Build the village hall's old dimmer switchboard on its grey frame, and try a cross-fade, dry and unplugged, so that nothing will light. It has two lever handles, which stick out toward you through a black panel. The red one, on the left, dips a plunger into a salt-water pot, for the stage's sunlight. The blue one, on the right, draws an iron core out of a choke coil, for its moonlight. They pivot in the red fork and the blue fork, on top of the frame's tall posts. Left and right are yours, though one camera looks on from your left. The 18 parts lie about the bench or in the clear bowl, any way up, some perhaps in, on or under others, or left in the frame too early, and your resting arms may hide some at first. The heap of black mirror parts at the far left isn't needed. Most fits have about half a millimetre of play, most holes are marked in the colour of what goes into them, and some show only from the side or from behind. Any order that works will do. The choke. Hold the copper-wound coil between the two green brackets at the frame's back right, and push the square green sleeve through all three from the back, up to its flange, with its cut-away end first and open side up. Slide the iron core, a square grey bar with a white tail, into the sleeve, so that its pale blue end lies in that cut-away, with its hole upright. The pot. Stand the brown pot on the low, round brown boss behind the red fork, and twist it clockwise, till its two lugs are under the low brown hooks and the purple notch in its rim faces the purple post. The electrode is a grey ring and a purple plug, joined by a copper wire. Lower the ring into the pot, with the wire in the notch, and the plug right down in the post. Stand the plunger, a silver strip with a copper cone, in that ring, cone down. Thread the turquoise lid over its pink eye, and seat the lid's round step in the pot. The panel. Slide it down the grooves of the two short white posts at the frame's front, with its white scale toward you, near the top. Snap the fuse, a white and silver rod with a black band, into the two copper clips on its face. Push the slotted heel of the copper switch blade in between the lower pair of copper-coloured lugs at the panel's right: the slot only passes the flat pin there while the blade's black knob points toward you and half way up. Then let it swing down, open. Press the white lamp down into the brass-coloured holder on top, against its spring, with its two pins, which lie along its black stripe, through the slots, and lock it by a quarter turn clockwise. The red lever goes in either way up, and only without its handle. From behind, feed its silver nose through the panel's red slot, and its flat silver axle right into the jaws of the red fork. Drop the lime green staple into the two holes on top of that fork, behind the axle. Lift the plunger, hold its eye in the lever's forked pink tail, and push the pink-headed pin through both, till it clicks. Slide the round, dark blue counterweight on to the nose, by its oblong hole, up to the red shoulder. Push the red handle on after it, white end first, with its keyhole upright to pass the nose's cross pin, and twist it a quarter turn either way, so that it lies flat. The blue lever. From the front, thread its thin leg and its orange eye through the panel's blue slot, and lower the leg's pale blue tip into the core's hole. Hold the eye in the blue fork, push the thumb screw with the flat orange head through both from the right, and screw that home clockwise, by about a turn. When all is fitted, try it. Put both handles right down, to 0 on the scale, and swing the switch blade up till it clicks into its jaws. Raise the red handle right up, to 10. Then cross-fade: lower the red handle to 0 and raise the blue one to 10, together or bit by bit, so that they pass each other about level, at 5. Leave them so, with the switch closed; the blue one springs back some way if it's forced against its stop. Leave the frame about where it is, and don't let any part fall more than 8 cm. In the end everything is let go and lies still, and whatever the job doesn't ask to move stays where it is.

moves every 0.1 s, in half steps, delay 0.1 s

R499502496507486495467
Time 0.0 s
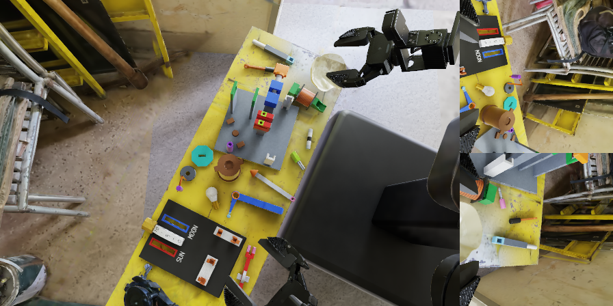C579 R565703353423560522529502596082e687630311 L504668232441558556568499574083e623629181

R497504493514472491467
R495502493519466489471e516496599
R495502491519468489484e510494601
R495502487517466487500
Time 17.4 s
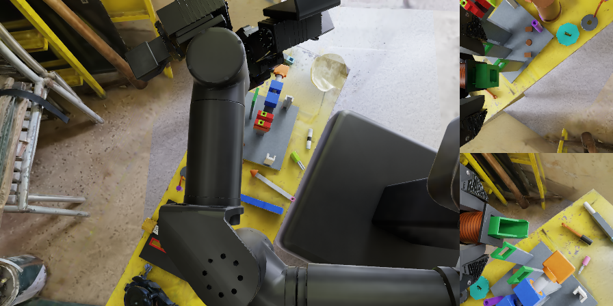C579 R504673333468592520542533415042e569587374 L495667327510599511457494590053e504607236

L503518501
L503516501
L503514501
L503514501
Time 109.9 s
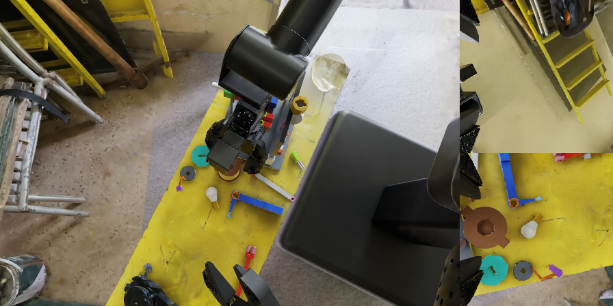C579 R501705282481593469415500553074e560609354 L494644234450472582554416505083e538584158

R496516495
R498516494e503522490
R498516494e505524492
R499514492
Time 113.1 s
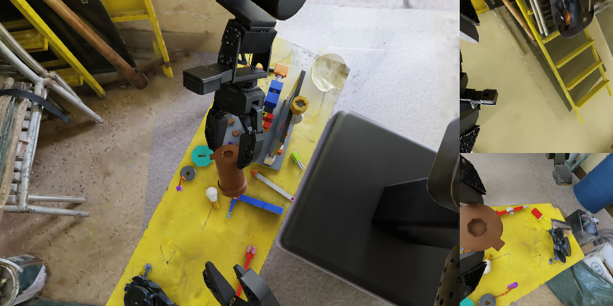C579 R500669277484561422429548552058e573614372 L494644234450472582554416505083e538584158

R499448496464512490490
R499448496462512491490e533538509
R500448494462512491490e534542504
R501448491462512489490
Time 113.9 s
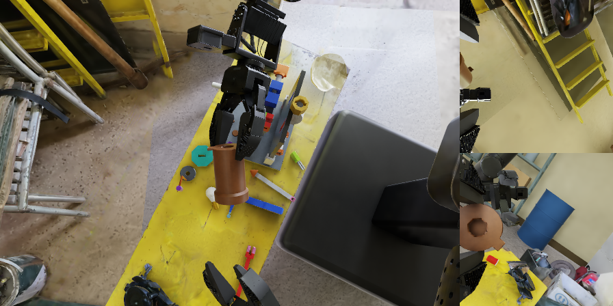C579 R500649275476518405446579529058e585627375 L495643235450471582556417505083e538585158

R500448496462510491490 L518464542505500537500
R500448496462510491490 L518464542506500538500
R502446495462510491490 L517464541506502538500
R501446497462512489490 L517466541506502538500
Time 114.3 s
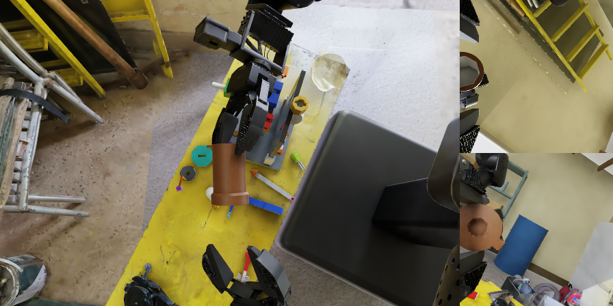C579 R500639274469495405453588511058e591634374 L499637243461457581575434502083e540595157

R501448497462512489490e536546476 L517464541506500538500
R503450497464510490490e536548470 L517464541505500537500
R503466497476506494490 L508478522504500522500
R500482500491502499490 L500492506503500507500
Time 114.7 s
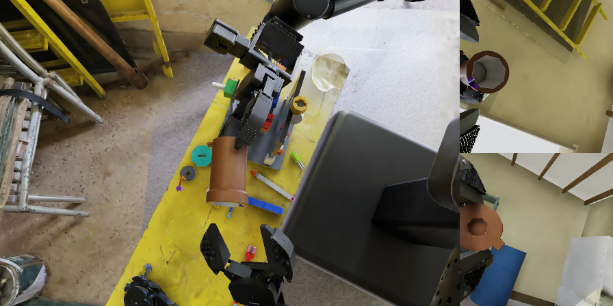C579 R500630273461476411460591493058e597641370 L502631251473447580589454499083e543605158

R499492503
R498492501
R500494500
R500494500
R500494500
R500496500
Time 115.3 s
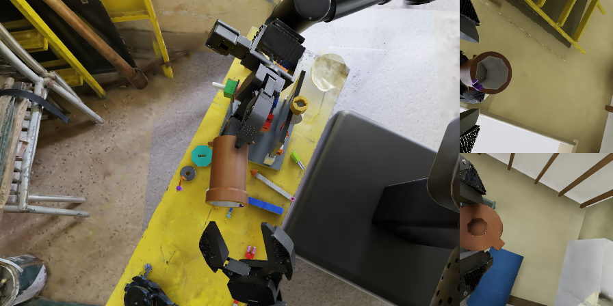C579 R500629273461474412460591491058e598642369 L502630251474446580589455499083e543606158

hold
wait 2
L493490515
L489484528498500501500
L490480529
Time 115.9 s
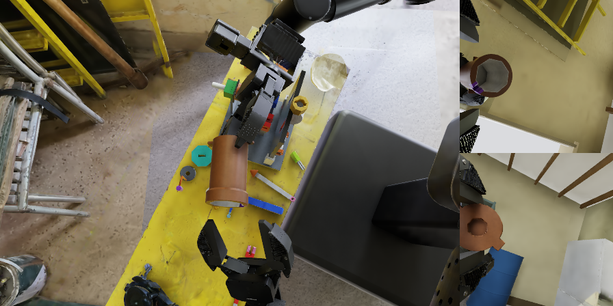C579 R500629273461474412460591491058e598642369 L501629253473446580589455499083e543606158

L493486522
L492480529
L490474536
L496478523501500502460
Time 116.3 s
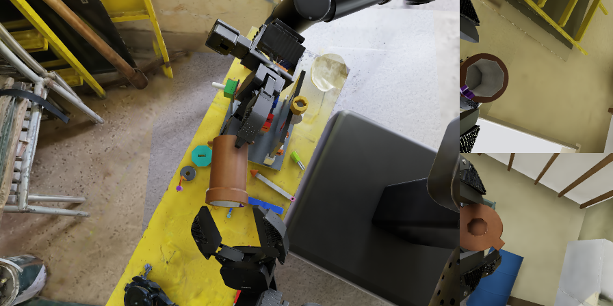C579 R500629273461474412460591491058e598642369 L498625260474447580589455500083e542607159

L501490508501500502460
L501498502500500500460
L500500500500500500460
L500500500500500500460
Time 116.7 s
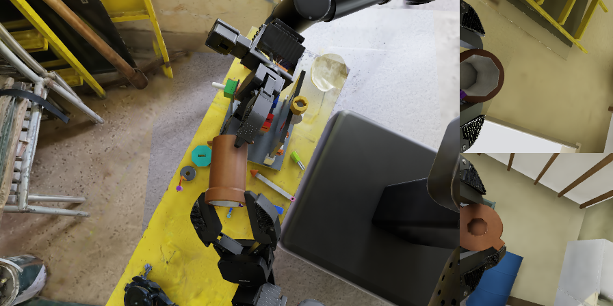C579 R500629273461474412460591491058e598642369 L498624261474446580590456499066e542607159

L500500500500500500460
L500500500500500500460
hold
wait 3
R500500500500500500516
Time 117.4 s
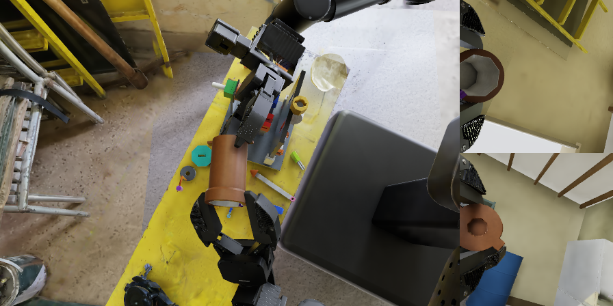C579 R500629273461474412460591491058e598642369 L498624261474446580590456499066e542607159

R500500500500500500516
R500500500500500500514
R498502501500500500507
hold
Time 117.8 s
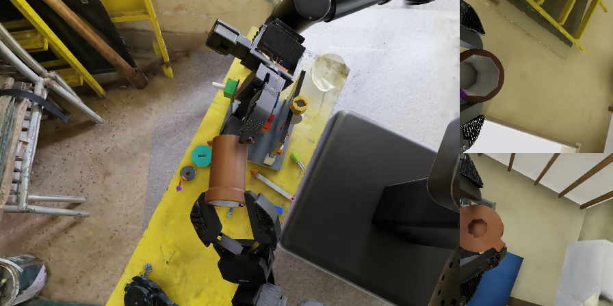C579 R500629273461473412459591490072e598642369 L498624261474446580590456499066e542607159

hold
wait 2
R511510528
R524518553
R516516543
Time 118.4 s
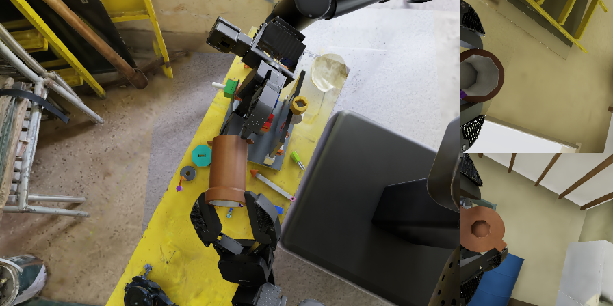C579 R502629276461473412459591490073e599642370 L498624261474446580590456499066e542607159

R518516536508504499500
R526522548513508500500
R524524553513508500500
R525526548516510498500 L502516512491504505490
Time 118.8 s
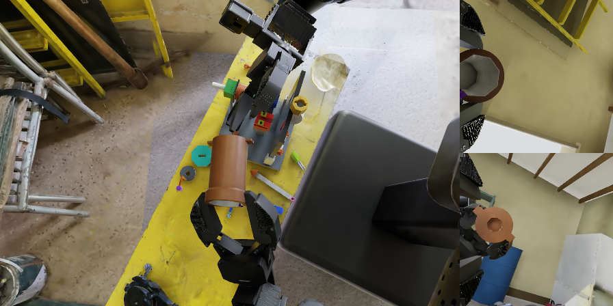C579 R506634287457479412460592498073e608639378 L498624261474446580590456499066e542607159

R526530552523512498500 L503530525482508509490
R526530552523512498500 L503532525480510510490
R527528550521512499500e558484523 L503530525479510512490
R529530555523512498500e562480522 L502534527477512513490
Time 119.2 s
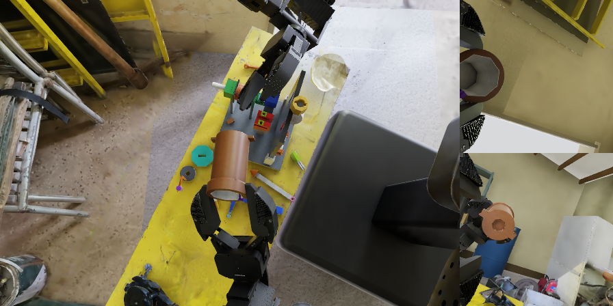C579 R510640296450492414462592513073e618635383 L499630265481455587592460499066e541608160

R527530554522512496500 L501530525479512512490
R526528552523512498500 L501530525480510514490
R529532553523514498500 L502532527480510514490
R526530552523512498500 L499530526481510511490
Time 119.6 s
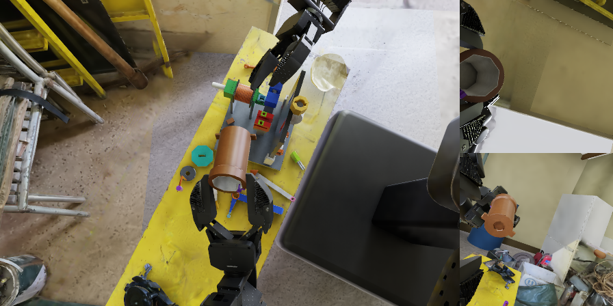C579 R515646308442507419467589531073e629629388 L500637270492468594595468497066e540607160

R527530550523512498500 L500530528481510511490
R527530554523512498500 L500532530477512513490
R527532550523512498500 L500530528479512512490
R528530552523512498500 L497530527481510513490
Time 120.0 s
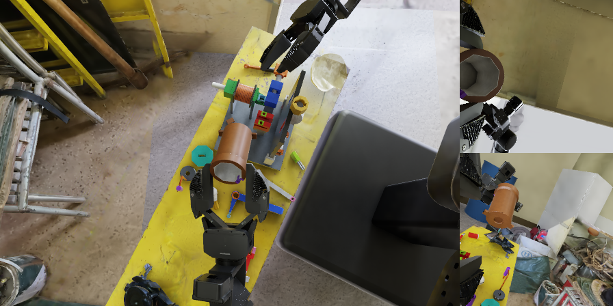C579 R520654321434522428473582550073e640619392 L500645277502484599597475494066e538608161

R530532553523512498500 L497536531480510514490
R528532552522512496500 L497534531481510511490
R527532550522512496500 L493534533481510511490
R529532553525512497500e532446505 L492540537479512512490
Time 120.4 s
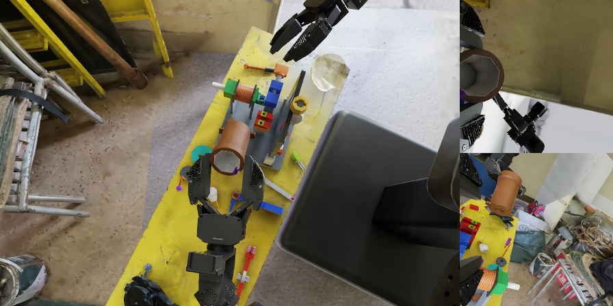C579 R525660332429534439480574565073e647608395 L500654283510499599598481490066e536610163

R527530550523512498500 L492538535481510513490
R526530548520512497500 L489540538481510513490
R530534551522512496500 L488550543479510512490
R529534549522510496500 L488544541481510511490e488542530
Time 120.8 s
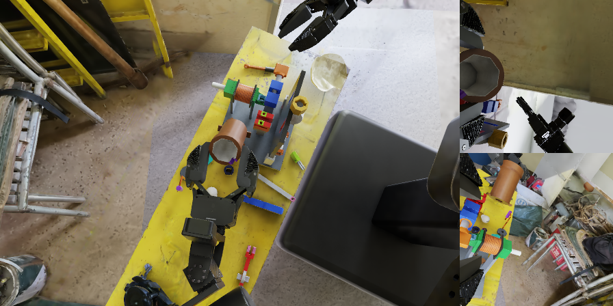C579 R529665342424543451487564576073e651598396 L499663289517513598598486485066e534614167

R527528539518508496500 L484544542483510513490e488546537
R523524534516508496500 L483548545483508511490
R522524535516508498500 L483552547483508511490
R515518518510504498500 L490528529490506508490
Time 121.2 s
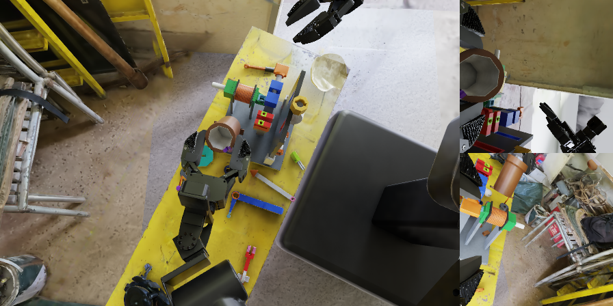C579 R533670352422551463494553584073e652590396 L497673298522528593598491480066e531623174

R510508503524486508463 L490532529489506506490
R502500495544470520463 L486548537484508508490
R501500497551466523468 L488556549482510509490
R501500497528480513485 L492530531489508506490
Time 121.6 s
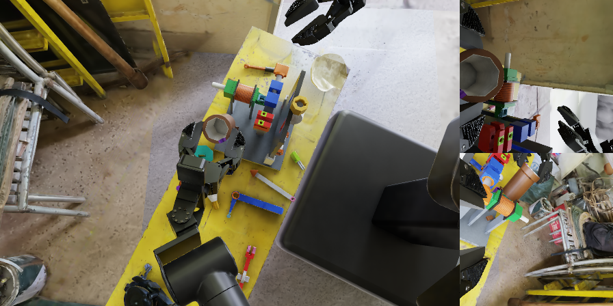C579 R535672353422552465479531593045e652588396 L495682304525539589597494475066e527628182

R500498496533476515500 L497534527486508509490
R501498497554464525500 L500552530479510512490
R501500497549468522500 L507548536480510510490e487522550
R500500496553464523500 L524542523479512512490e492516535
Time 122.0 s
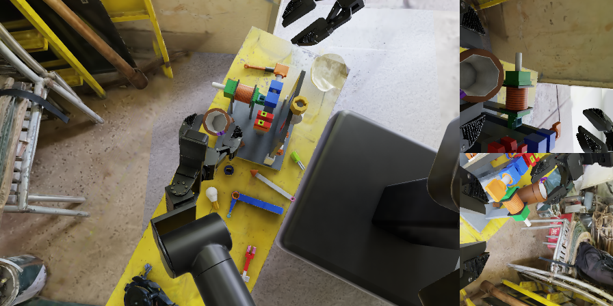C579 R535672353422552465456493589036e652588396 L495693311528552580595497469066e523631191

R500500496567454530500 L540546511475514514490
R500498496544468520500 L537530508482510509490
R501500497546468521500 L543522501484510508490
R500500500569454530500 L552526489479512512490
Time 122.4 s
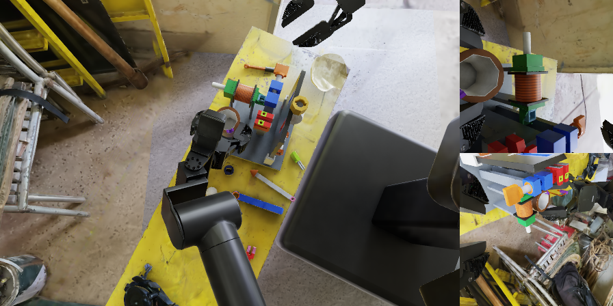C579 R535672353422552465439451563036e652588396 L502700312529566570593499462066e522632195

R502502499577450533500 L540516493486508509490
R501500497577448535500 L512504498
R501500497577448535500 L494500496
R502500499577448533500 L497500497
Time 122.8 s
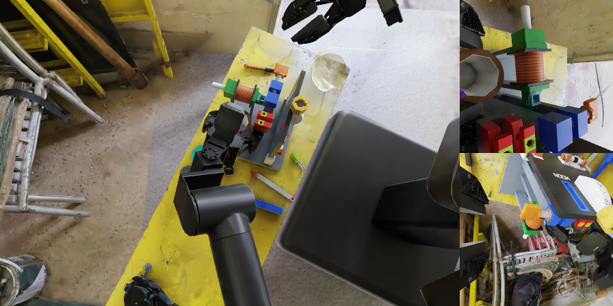C579 R535672353422552465442419508036e652588396 L507702312529570565591500459066e521632195

R501500497577448533500 L497500497
R501500497577448533500
R502500499577448533500
R502500499577448535500
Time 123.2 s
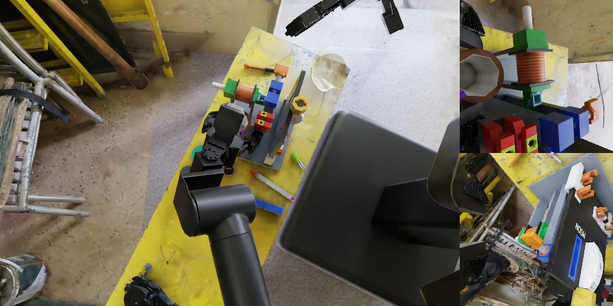C579 R535672352422552465479426436036e652589396 L507702311529571565591500459066e521632195

R501532504555472516500
R505564507535496497500
R504554500519502493500
R503552501519500493500
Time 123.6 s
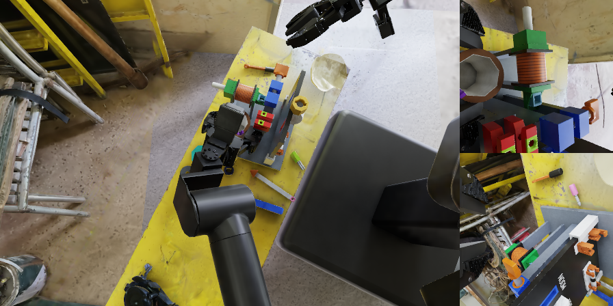C579 R536679353423558471492447416036e652595395 L507702311529571565591500459066e521632195

R502564506525500493500
R501566504523502493500e514584475
R503566503525502493500e512584470
R503570507527504492500
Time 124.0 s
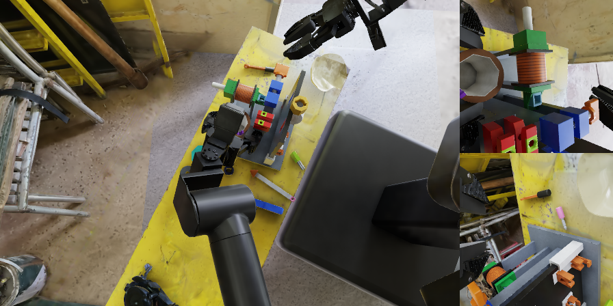C579 R536693354427566484489465407036e654610391 L507702311529571565591500459066e521632195

R504566505525502493500
R505566502522502492500
R504564505522502492500
R503556501519502493500
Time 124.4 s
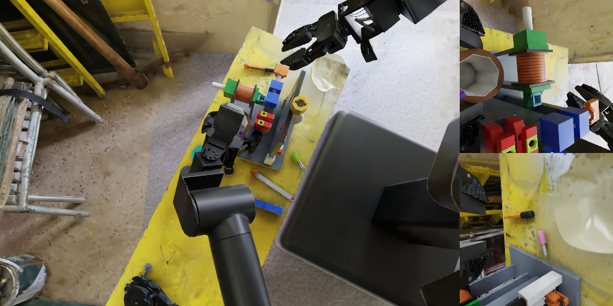C579 R537705355430571496486480403036e654622387 L507702311529571565591500459066e521632195

R503542501516500496500
R503534501514500497500
R503530503511500496500
R503526501509500496500
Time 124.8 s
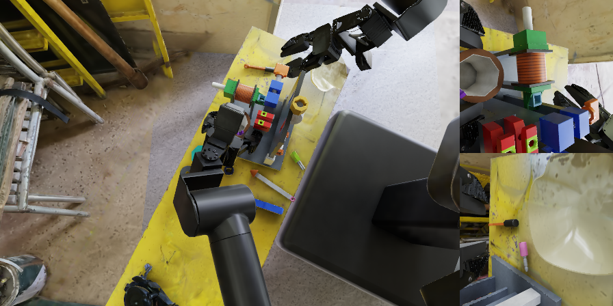C579 R537713356432573504485491402036e652629383 L507702311529571565591500459066e521632195

R501520504507502497500
R503518501506500498500
R501514502506500498500
R501512502506500498500
